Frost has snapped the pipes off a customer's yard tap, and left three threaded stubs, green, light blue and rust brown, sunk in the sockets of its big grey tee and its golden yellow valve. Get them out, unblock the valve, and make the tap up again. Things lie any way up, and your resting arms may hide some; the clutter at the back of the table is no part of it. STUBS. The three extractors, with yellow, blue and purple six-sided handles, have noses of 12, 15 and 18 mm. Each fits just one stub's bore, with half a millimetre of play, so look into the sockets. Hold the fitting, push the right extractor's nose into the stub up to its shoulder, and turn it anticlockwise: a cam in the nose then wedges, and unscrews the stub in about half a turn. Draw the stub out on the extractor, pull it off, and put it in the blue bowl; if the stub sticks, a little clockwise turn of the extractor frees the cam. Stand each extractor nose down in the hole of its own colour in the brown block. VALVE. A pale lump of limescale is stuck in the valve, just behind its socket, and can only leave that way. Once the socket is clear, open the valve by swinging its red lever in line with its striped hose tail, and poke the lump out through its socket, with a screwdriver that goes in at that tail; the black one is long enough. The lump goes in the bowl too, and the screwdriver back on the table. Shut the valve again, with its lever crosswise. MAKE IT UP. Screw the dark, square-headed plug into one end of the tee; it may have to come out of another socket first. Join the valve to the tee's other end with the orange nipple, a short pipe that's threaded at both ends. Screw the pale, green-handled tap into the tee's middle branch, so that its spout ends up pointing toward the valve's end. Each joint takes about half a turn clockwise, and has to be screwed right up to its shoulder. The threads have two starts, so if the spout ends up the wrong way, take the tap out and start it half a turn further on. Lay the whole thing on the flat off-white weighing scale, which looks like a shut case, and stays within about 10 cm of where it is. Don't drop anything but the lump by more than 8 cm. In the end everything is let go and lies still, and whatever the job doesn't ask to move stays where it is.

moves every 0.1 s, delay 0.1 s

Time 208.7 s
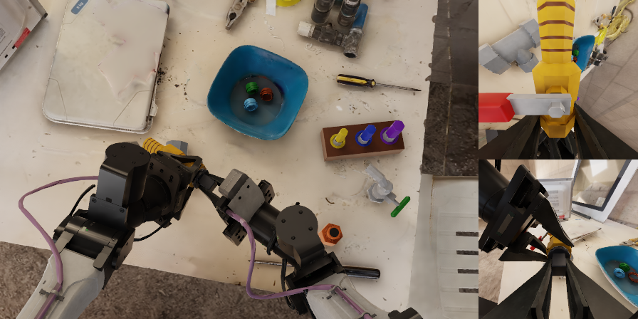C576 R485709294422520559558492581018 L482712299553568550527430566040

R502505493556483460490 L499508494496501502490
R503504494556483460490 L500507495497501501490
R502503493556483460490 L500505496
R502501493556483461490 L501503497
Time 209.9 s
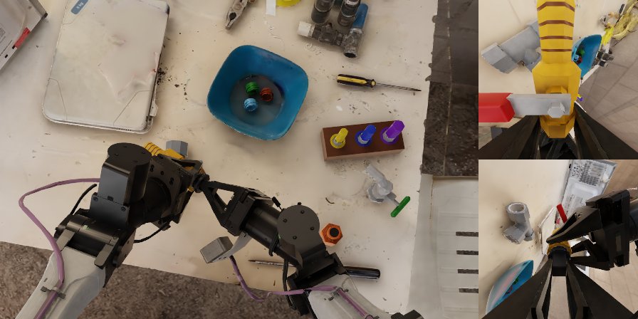C576 R486711293421522557465408486018 L481714297553571547529433569040

R507499491503497498490
R507498490
R508498489 L498501501
R509498489 L497501502
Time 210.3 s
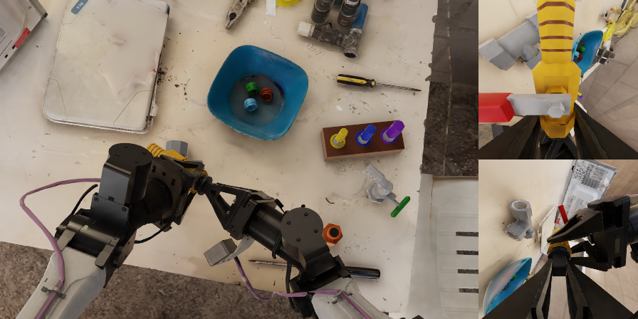C576 R488710292421522557462409482018 L482714297554570545529433568040

R510498489499498500490 L496501502
R511497489 L497501502
R508497490 L497501502
R508497490 L497501502
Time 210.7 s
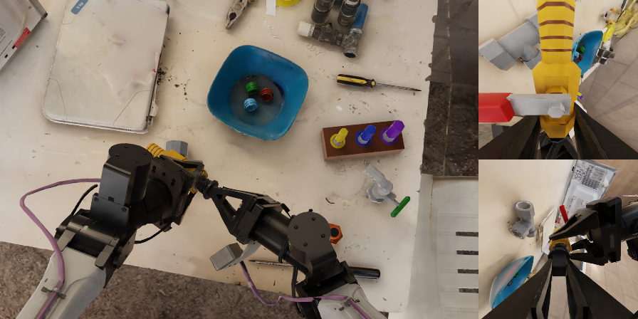C576 R490710290421522557462409483018 L482714297554571546529433568040

R508497490 L498501501
R508497491
R508496490
R508496490500498501490
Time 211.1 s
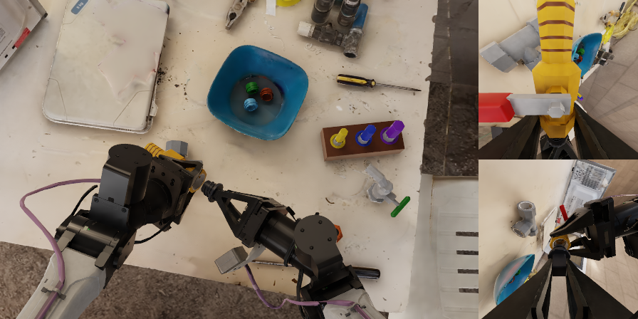C576 R492709289421522557462409484018 L482714297553571547529433568040

R506497491
R504497492
R502498494
R502498494
